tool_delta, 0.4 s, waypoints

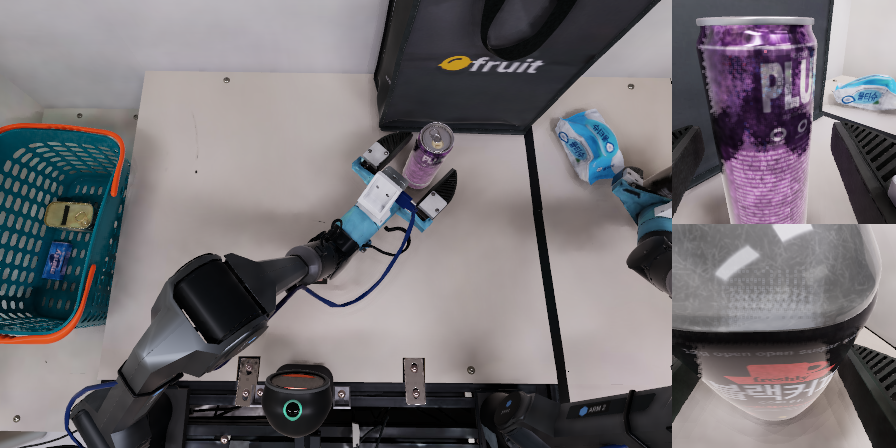R 594 674 244, 56 53 64, 76 0 -66, 91. L 163 628 290, 71 -3 71, 71 0 -71, 86. Camera 860, 1 96 26, 100 -1 0

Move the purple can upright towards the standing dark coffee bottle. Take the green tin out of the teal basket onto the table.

R527500490500508500501 L487500488499492500501
